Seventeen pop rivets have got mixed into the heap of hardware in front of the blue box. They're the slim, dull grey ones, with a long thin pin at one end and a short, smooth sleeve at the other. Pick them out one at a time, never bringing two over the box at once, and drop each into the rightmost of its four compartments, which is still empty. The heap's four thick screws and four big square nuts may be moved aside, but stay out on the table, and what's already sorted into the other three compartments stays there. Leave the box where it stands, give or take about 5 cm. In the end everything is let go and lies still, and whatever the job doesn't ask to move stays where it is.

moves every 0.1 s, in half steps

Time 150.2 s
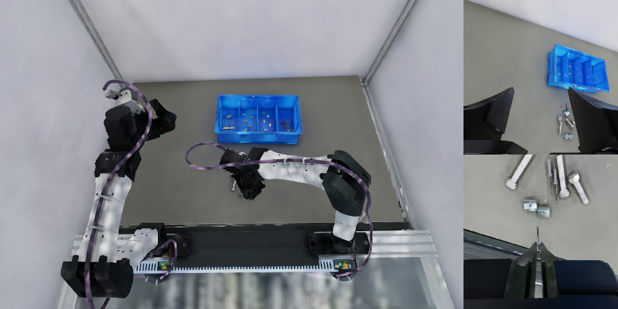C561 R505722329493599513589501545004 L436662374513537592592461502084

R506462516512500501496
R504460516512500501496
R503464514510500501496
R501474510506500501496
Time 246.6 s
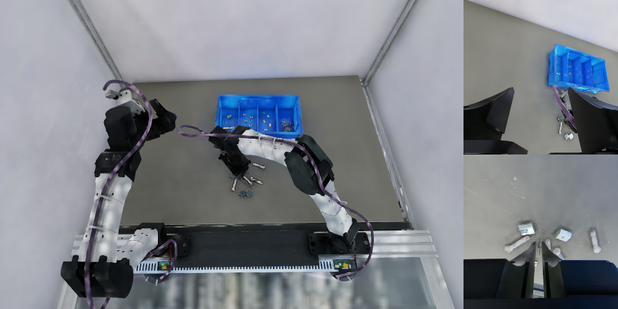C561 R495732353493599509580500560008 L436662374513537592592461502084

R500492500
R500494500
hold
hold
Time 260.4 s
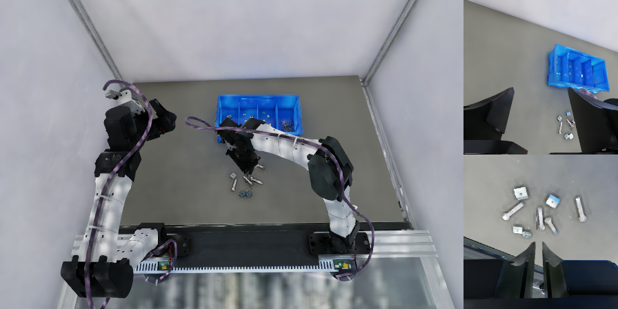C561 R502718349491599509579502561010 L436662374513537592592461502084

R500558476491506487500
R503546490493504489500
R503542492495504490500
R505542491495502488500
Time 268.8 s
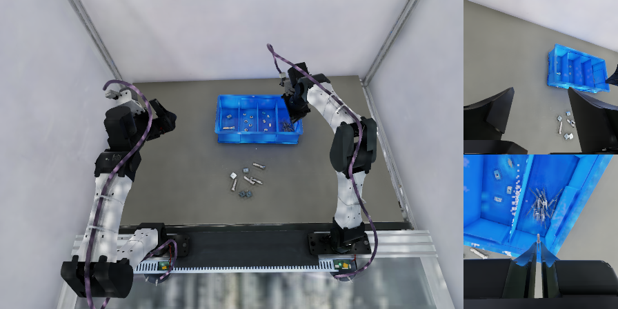C561 R549710403491594534595498530005 L436662374513537592592461502084

R490558559523500510496
R490540543519498510496
R492514537517498508496
R493496533515498509496
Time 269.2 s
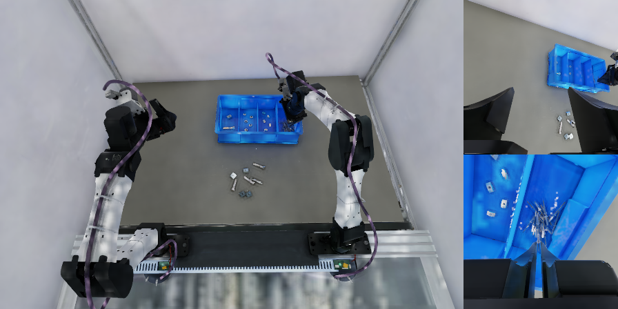C561 R548721407489592538595499530005 L436662374513537592592461502084

R495488527513498507496
R496490521509498505496
R498490516509498505496
R499492514507498505496
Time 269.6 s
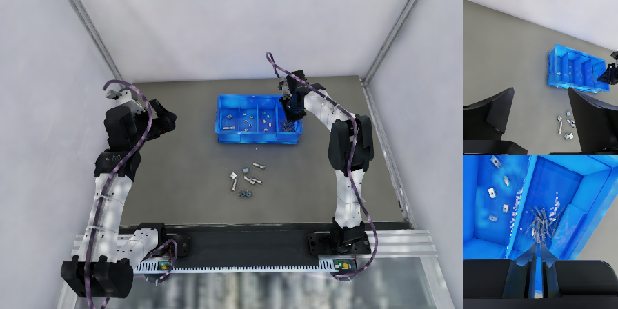C561 R547720408488591540595499531005 L436662374513537592592461502084

R499492512507500505496
R501492508
R502494504
R500494502
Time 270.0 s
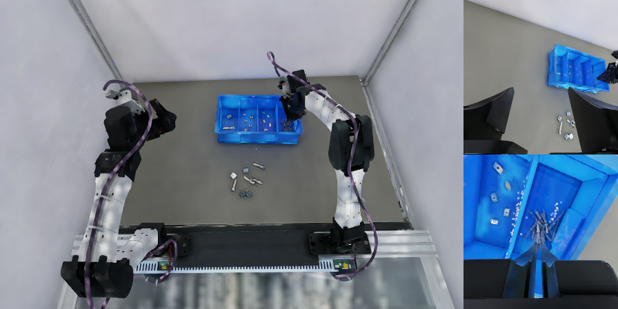C561 R547720410486590542595500531005 L436662374513537592592461502084

R500494500
R500492498
R500494498
R500494498
R500492500
R500492500
R500492500
R500492500
R500492500
R500494500
R500492500
R500494500
R500494500
R500494500
R500494500
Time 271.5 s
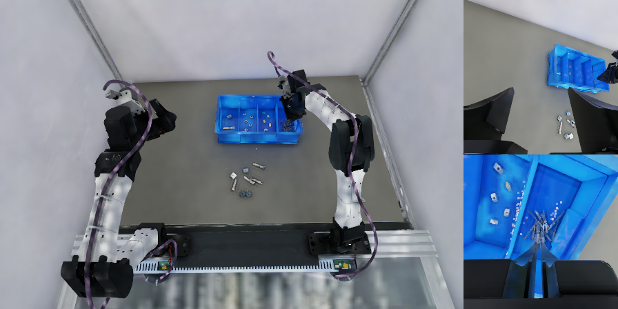C561 R547720410486589543595500531005 L436662374513537592592461502084

hold
hold
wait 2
R500500498500500498526
R500500500500500498526
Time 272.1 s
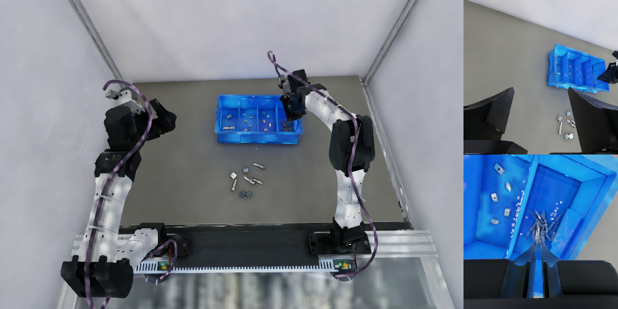C561 R547720410486589543595500531006 L436662374513537592592461502084

R500500500500500498523
hold
hold
hold
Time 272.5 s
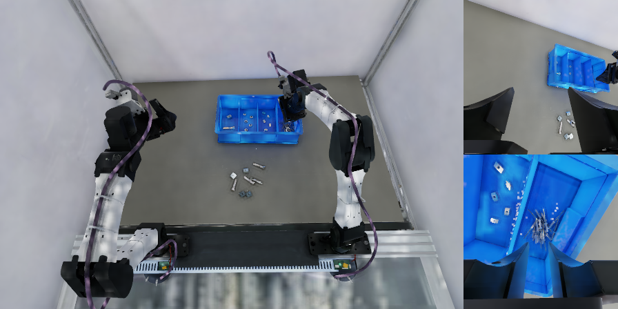C561 R547720410486590542595500531030 L436662374513537592592461502084

hold
R500486502
R500472502502500500500
R501438494506500501500
R501406488508500503500
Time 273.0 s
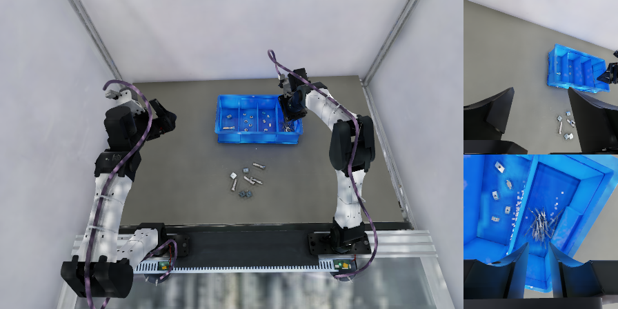C561 R547717409486590542595500531030 L436662374513537592592461502084

R499382468510500503500
R496368456513500505500
R494388440510500503500
R491414431506500503500
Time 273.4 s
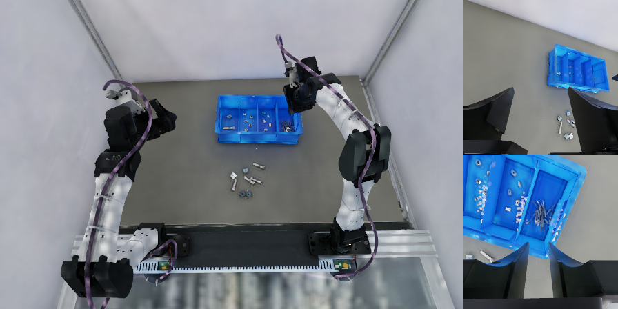C561 R548698405485586549595500530030 L436662374513537592592461502084

R488454437
R488492445494500499500
R492518465492500497500
R494532479490500497500
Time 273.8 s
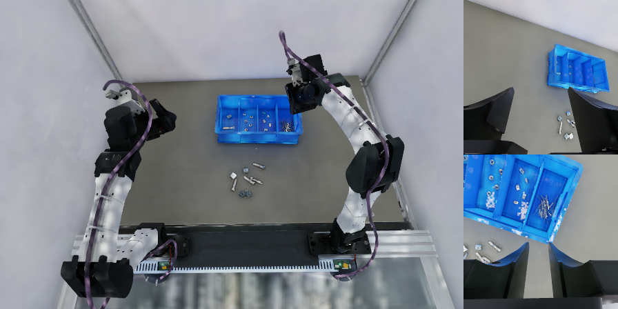C561 R548688398483583553595500531030 L436662374513537592592461502084

R493530487492500499500
R491522491494500499500
R491522493
R491522493
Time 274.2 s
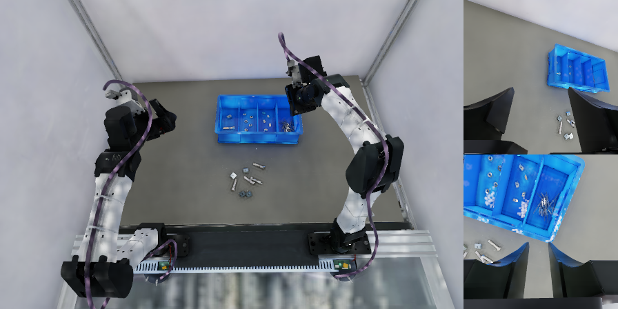C561 R548689397484584552595500530030 L436662374513537592592461502084

R493520493
R494516497
R498510500
R498504504
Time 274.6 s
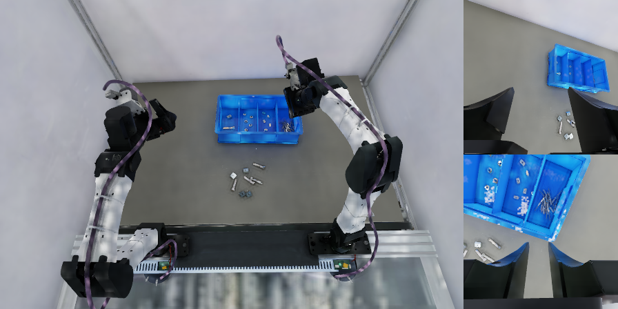C561 R547691396484585550595500531030 L436662374513537592592461502084

R500504504
R498504504
R498504504
R498504504
R498504504
R498504504
R498504504
R498504504
R498502504
R500502502
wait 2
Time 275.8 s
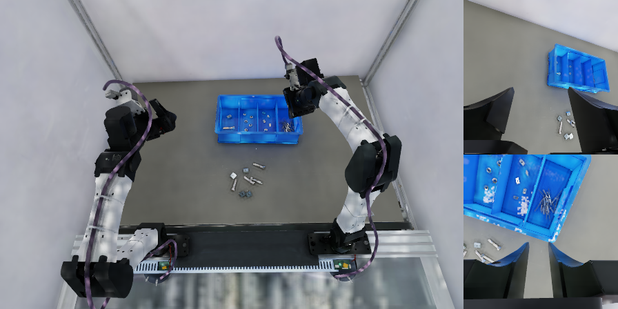C561 R547692396484585550595500531030 L436662374513537592592461502084

hold
hold
hold
hold
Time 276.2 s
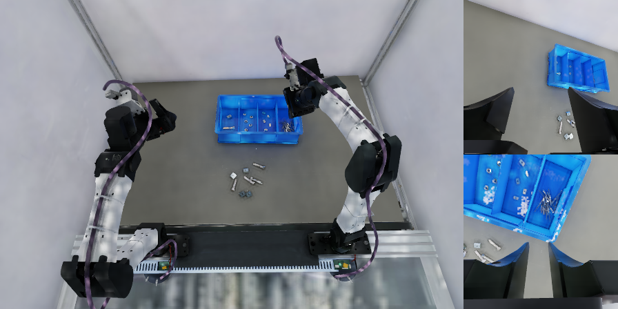C561 R547692396484585550595500531030 L436662374513537592592461502084

hold
hold
hold
hold
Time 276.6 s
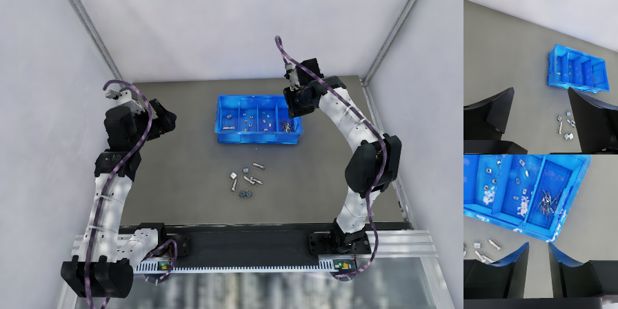C561 R547692396484585550595500531030 L436662374513537592592461502084

hold
hold
hold
hold
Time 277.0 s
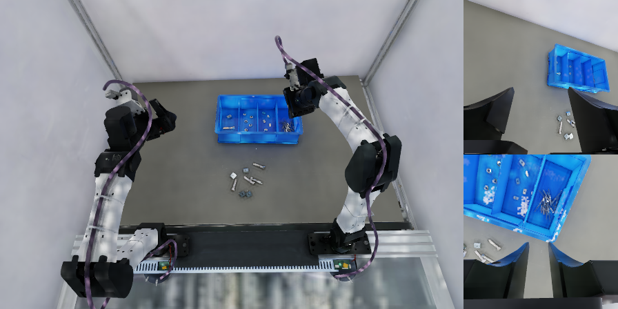C561 R547692396484585550595500531030 L436662374513537592592461502084

done
